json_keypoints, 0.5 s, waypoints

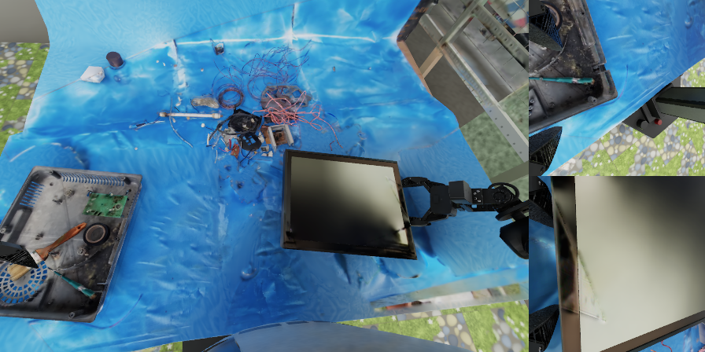R 330 -461 14, 29 52 -80, 95 -23 19, 92. L 158 480 137, -26 -45 -85, -87 49 0, 92. Camera 148 42 679, 40 -12 -91, -9 -99 9
{"right": {"points": [295.5, -524.4, 110.5, 276.2, -448.6, 3.6, 383.5, -474.4, 25.0]}, "left": {"points": [188.2, 534.7, 239.0, 108.5, 507.6, 136.7, 206.6, 452.8, 136.5]}}

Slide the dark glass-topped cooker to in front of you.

{"right": {"points": [297.6, -498.9, 106.4, 277.1, -416.7, 4.6, 385.0, -440.3, 25.8]}, "left": {"points": [188.0, 534.7, 239.1, 108.5, 507.6, 136.6, 206.6, 452.8, 136.6]}}
